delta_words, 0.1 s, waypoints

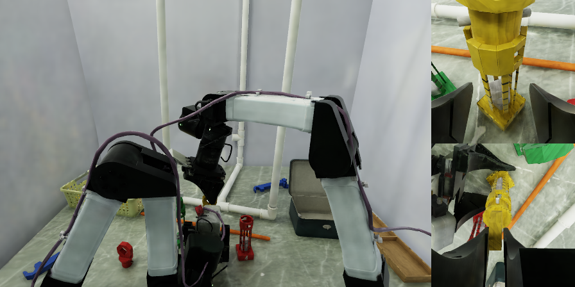R -15 348 532, -28 96 -6, -22 -1 97, 12. L -18 481 535, 8 5 99, 100 1 -9, 64. Camera 520, 0 35 94, 100 0 0

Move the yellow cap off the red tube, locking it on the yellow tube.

R left 2 down 15 away 3 tipnear 1 tipright 2 close 12 L right 0 tipaway 0
